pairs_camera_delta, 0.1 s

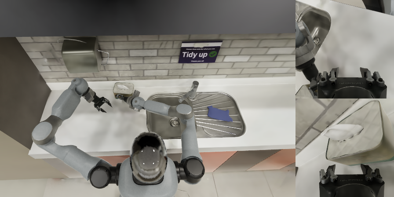R -244 -11 1507, -60 -15 78, 70 37 61, 70. L -289 81 1309, 48 53 70, -75 66 1, 57. Camera 1281, 1 -57 -82

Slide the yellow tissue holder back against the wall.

R: position x=+23 y=+15 z=-10 rotation rx=+0.0 ry=+0.0 rz=+0.1 grip=+1 | L: position x=+0 y=+0 z=+0 grip=-1
